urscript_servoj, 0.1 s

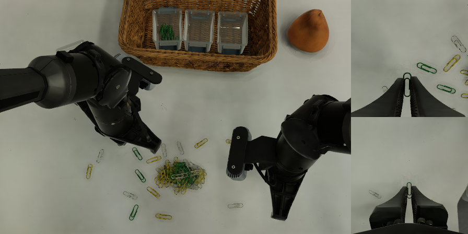R joints 37 98 -36 -3 33 -38, 190 -166 47, 0 -1 -100, -97 25 0, 6. L joints -37 112 -62 2 43 -5, 271 94 53, 2 -1 -100, -58 -81 -1, 6. Camera -8 -1 724, 43 0 -91, -2 -100 -1
servoj([0.6434, 1.7029, -0.6346, -0.0483, 0.5781, -0.6616]) # right
rq_move(239) # right
servoj([-0.6475, 1.9533, -1.0819, 0.0362, 0.7506, -0.0940]) # left
rq_move(239) # left

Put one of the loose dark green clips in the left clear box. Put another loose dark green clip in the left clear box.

rq_move(255) # right
servoj([-0.6473, 1.9560, -1.2003, 0.1061, 0.8106, -0.2404]) # left
rq_move(255) # left
